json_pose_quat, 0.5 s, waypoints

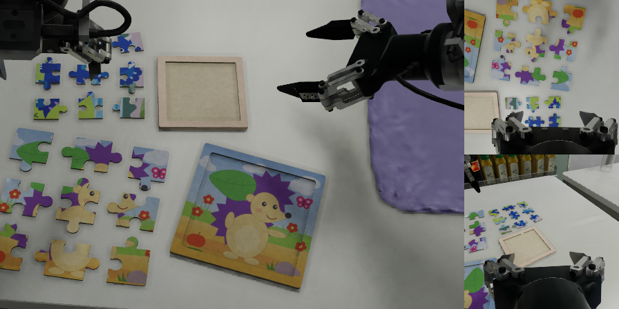R 599 -3 87, 39 73 -57, 88 -48 0, 90. L 558 275 108, 20 0 -98, 0 100 0, 89. Camera 6 195 851, 52 -13 -85, -7 -99 11
{"right": {"position": [0.599, -0.003, 0.087], "rotation": [0.240, -0.760, -0.453, -0.400], "gripper": 0.090}, "left": {"position": [0.558, 0.275, 0.108], "rotation": [0.099, 0.002, 0.995, -0.002], "gripper": 0.089}}

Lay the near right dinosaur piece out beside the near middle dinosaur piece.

{"done": true}
